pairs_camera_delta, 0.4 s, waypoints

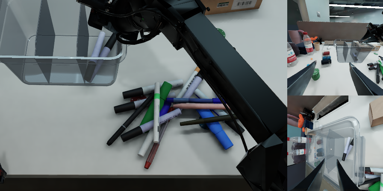R -83 -142 810, -56 -6 82, 79 25 56, 30. L -305 62 709, 3 -89 45, 100 3 0, 88. Camera 847, 2 -44 -90

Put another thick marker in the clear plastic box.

R: position x=+100 y=+12 z=-33 rotation rx=+3.4 ry=-1.7 rz=-9.2 grip=-4 | L: position x=+0 y=+0 z=+0
